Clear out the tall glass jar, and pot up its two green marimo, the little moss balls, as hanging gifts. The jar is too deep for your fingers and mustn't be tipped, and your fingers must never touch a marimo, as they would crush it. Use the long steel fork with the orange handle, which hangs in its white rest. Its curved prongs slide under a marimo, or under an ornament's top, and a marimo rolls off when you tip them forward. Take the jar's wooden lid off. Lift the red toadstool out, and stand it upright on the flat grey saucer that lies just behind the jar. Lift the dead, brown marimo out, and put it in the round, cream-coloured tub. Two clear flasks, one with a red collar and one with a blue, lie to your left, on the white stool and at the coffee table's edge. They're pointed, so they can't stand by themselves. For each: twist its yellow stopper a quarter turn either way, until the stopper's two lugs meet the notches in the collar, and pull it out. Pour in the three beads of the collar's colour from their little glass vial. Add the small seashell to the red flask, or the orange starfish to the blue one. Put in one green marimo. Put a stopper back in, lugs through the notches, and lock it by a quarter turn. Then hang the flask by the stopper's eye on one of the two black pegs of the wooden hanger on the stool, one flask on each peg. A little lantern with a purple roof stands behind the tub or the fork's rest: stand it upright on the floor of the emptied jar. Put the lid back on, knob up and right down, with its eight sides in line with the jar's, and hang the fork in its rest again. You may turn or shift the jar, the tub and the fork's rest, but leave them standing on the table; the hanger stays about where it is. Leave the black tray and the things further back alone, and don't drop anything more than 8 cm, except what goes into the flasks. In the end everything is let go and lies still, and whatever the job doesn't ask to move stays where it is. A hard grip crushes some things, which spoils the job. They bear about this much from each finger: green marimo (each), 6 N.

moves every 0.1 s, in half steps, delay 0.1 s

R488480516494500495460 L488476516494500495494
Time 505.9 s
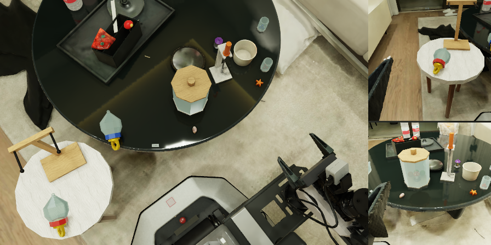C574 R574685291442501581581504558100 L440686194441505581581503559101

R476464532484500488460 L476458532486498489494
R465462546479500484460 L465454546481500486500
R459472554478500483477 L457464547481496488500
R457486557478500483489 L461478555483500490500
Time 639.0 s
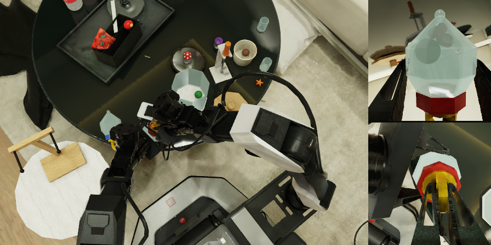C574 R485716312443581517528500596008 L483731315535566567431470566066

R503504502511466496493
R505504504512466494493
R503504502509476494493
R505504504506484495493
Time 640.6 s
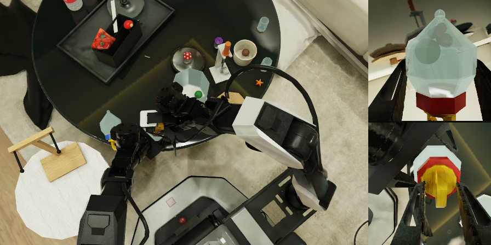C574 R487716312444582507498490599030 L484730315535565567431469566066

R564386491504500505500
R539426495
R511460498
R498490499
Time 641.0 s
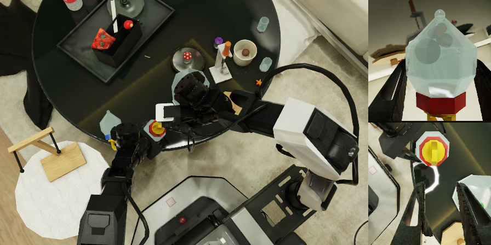C574 R498698311443582509498488599030 L484731315535566567431470566066

hold
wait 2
L481494478500496497490
L464490455498492493490
L448484443499488492490
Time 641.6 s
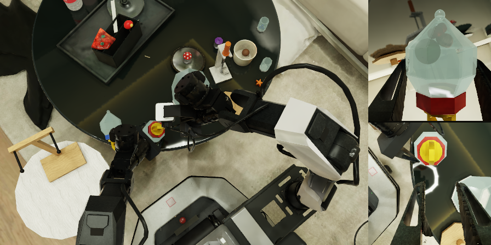C574 R498698311443581508498488599030 L483731314535565567431469566066

L445484443500488490490
L445482446500488490490
L444484448498488489490
L442482451498488489490
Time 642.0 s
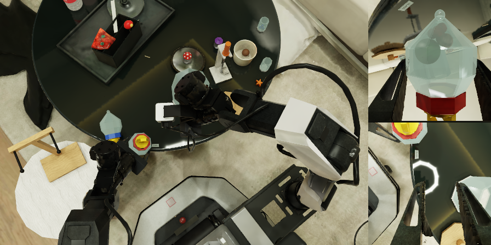C574 R498698311442581508498488599030 L472728302534564569424476560066

L439482454498488489490
L438482456500486490490
L437482457500486490490
L436482459498486489490
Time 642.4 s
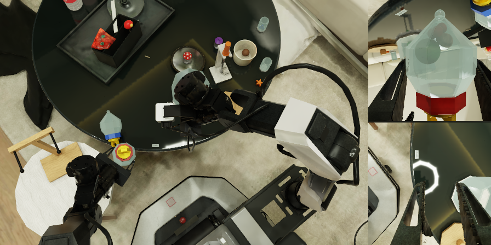C574 R498698311442581508498488599030 L460725293532562572417482553066

L433482462500486487490
L431480465500484487490
L430482467500484487490
L457488480500490493490
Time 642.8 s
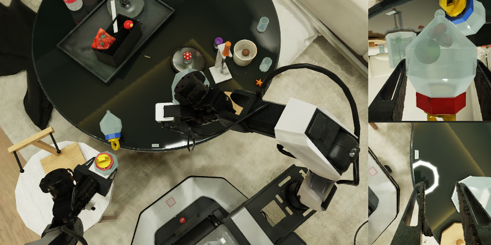C574 R498698311442581508498488599030 L447721287531560574411490545066

L462492484498492493490
L465492486499492492490
L455488486499490492490
L470490493501494496490
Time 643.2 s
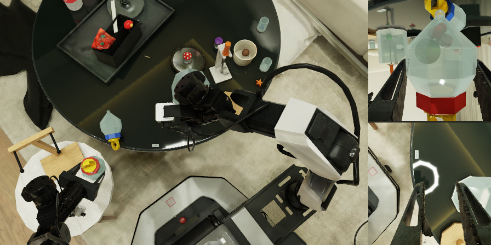C574 R498698311442581508498488599030 L439720283529559575408495539066

L478492496501496496490
L480492500501496496490
L477492500499494494490
L483494500
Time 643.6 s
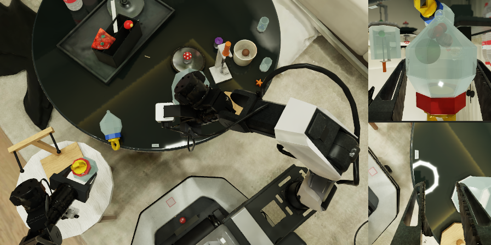C574 R498698311442581508498488599030 L434718283528558577407497536066

L486494499
L486496499500498497490
L484496501500496497490
L486496499500496497490
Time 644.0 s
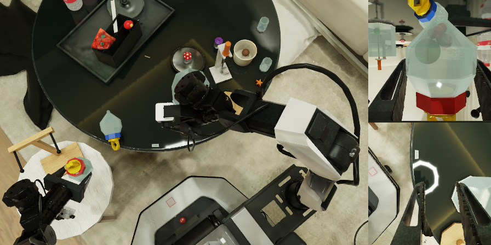C574 R498698311442581508498488599030 L431717283527558577406499534066

L491498498
hold
hold
hold
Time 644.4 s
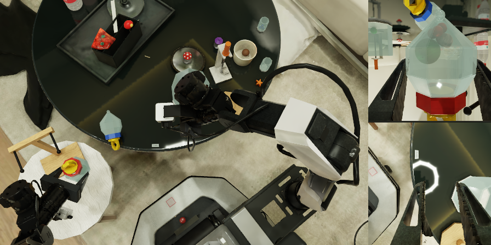C574 R498698311442581508498488599030 L429717282526558577405500532066

hold
hold
L493498510
L483496520
L476498525501498498490
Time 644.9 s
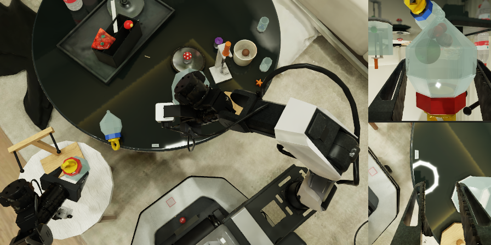C574 R498698311442581508498488599030 L429716283527558577405500533066

L475500524500496500490
L479502522
L484500521500496500490
L486502522
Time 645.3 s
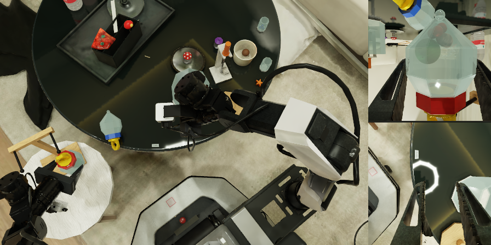C574 R498698311442581508498488599030 L425716287526558578405500531066

L487504520
L492504514
L493504512
L493502512500498500490
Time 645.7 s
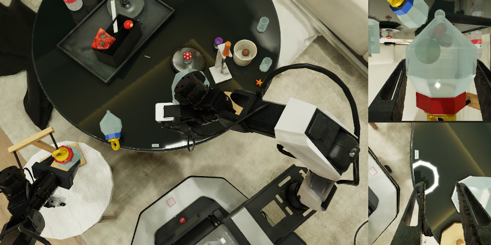C574 R498698311442581508498488599030 L423716291525557578405500530066

L492502514
L493502512499498502490
L493504512
L495504514500498500490
